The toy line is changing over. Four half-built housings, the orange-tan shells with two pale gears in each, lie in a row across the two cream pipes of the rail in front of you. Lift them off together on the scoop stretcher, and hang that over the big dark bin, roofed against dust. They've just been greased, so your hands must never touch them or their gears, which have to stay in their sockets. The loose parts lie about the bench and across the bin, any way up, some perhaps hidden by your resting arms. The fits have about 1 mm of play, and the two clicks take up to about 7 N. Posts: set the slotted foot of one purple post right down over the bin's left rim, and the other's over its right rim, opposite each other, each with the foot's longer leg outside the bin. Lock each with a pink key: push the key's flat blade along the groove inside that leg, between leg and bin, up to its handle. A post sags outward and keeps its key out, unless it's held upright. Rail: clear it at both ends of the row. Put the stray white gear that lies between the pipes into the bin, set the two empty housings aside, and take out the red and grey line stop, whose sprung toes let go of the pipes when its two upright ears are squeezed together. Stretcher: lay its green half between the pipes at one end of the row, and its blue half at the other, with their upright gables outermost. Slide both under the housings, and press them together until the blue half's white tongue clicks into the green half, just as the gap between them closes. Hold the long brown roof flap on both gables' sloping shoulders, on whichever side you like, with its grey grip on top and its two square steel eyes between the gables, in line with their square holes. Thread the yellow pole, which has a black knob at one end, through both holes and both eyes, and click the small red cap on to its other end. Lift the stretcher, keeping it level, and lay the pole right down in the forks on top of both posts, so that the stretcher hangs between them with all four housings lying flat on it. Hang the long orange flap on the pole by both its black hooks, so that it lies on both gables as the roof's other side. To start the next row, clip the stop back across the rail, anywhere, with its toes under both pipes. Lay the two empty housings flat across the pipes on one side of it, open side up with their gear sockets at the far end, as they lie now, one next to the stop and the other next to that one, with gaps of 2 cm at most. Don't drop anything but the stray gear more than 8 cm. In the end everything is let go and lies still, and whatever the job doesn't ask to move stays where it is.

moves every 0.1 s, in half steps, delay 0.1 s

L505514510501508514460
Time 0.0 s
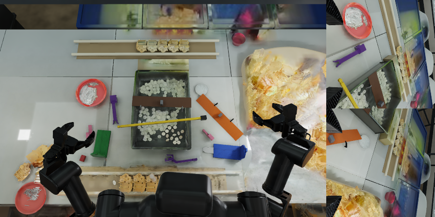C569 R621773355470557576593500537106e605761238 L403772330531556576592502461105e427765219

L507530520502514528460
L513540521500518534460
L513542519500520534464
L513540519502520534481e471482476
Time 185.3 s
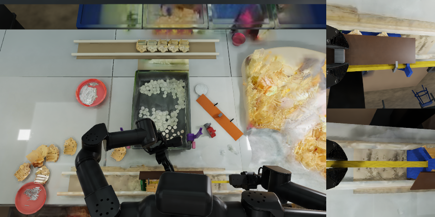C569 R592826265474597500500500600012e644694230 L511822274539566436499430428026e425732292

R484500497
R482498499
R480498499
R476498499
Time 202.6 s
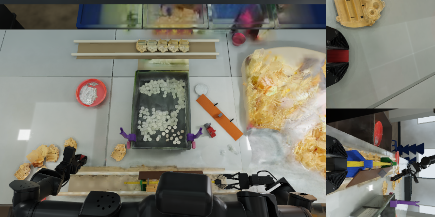C569 R568822265403526499500502600024e627743232 L379844302514587548596501471023e381710240

L502476500
L502454500
L516446495502512500490
L539452488504524500490
L553468473502530498490
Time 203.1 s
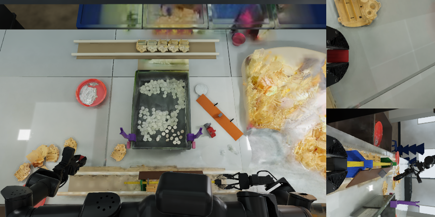C569 R568822265403526499499502600024e627743232 L382837300516587546594501465023e380705235

L556478469500532498490
L558484469500534500490
L560486467500536500490
L558486465500536500490
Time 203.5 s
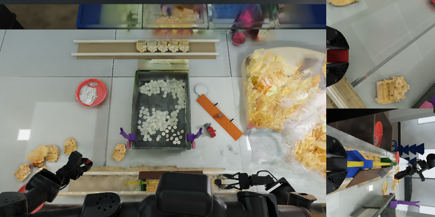C569 R568822265403526499499502600024e627743232 L394833293528587541582501443023e379700230

L558484465500534500490
L558484467500534498490
L558486467500534498490
L558486467502534500490
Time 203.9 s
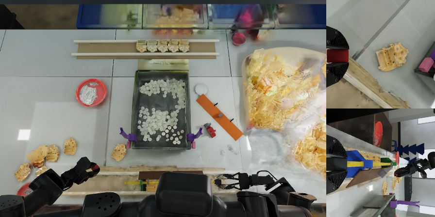C569 R568822265403526499499502600024e627743232 L406830285538587532565500424023e379698227

L560484465502536500490
L560484465500536500490
L556486467500534500490
L558486467500534500490
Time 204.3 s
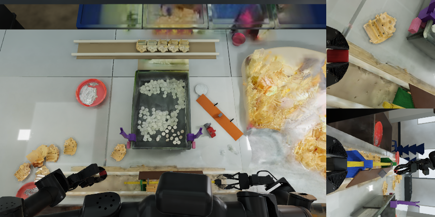C569 R568822265403526499499502600024e627743232 L418828277545587522542501409023e379696226

L556486465500534500490
L535490482500520500490
Re497502488 L529492486500518500490
Re497502488 L529492482500522500490
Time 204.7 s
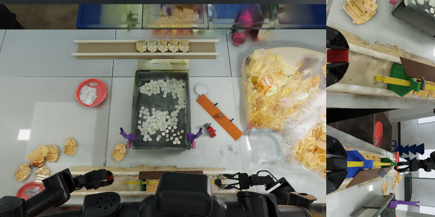C569 R568823265403526499499502600024e627743232 L428826271548587512523500403023e380696226

L535490482500520500490
L521494489502512500490
L520496491502510500490
L516496491500510500490
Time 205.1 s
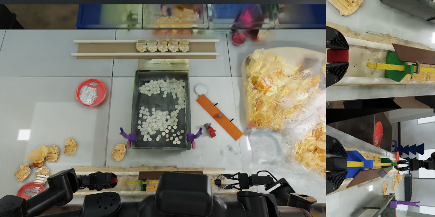C569 R568823265403526499499502600024e627743231 L433824267549587506512501401023e380695226

L518496491500510500490
L512496495500508500490
L512498495500508500490
L510498499500506500490
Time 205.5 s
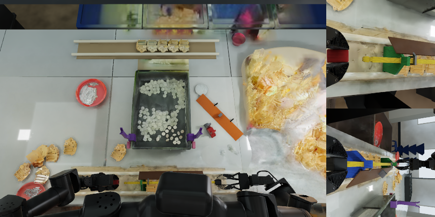C569 R568822265403526499499502600024e627743231 L436824265550587503505500400023e379695226

L510498497500506500490
L510498497502506500490
L510498497
L506498500
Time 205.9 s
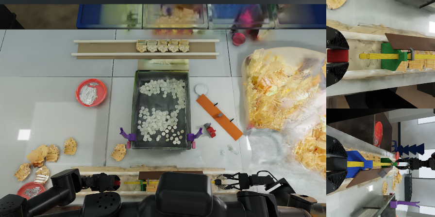C569 R568822265403526499499502600024e627743231 L438823264550587501501501400023e379696226

hold
hold
hold
L508500504498502502490
L516498503
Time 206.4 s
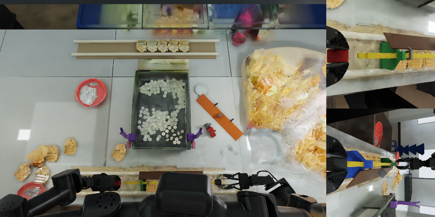C569 R568823265403526499499502600024e627743231 L438823264549587501501500400023e379696226

L524496507
L516496507
L516498505
L518498505
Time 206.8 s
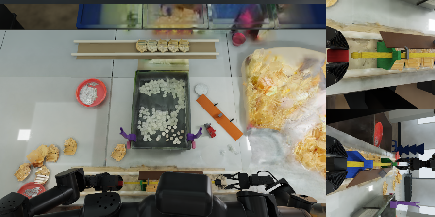C569 R568823265403526499499502600024e627743231 L442823264549587500500499400023e379696227

L524498503
L524498503
L522500503
L522500503
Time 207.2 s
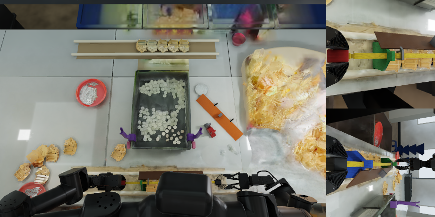C569 R568823265403526499499502600024e627743231 L445823264549587500500500400023e379697228

L522498501
L524498501
L526496501
L522496501
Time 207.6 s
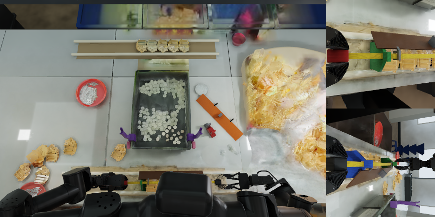C569 R568823265403526499499502600024e627743231 L448823265548588500501500400023e379699229

L518498501
L516500501
L518498501
L520496501
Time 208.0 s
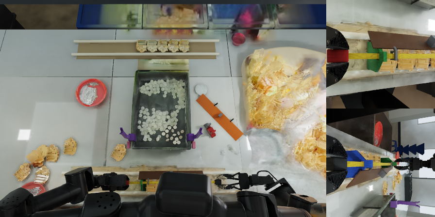C569 R568823265403526499499502600024e627743231 L450823265548588500501500400023e379699230

L520496501
L500500500500500500490
hold
hold
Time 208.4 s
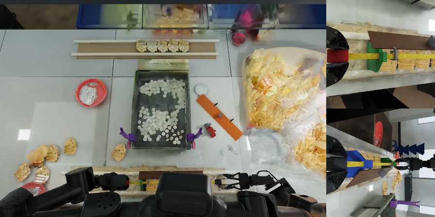C569 R568822265403526499499502600024e627743231 L450823265547588500501500400023e379699230

hold
R502500500 L498500500
R506500500 L494500500
R506500500 L494500500
R506500500 L494500500
R504500500 L496500500
